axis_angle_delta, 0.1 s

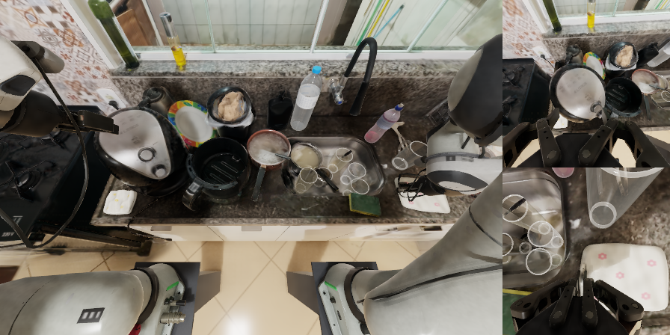R 341 -633 24, 24 -2 -97, -11 -99 0, 9. L 347 361 398, 49 -1 -87, -3 -100 0, 88. Camera 67 0 716, 49 0 -87, 0 -100 0

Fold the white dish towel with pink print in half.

right position: 0.3 3.3 6.1; rotation: 0.95 -0.26 -0.16 5.6; gripper: 0.0
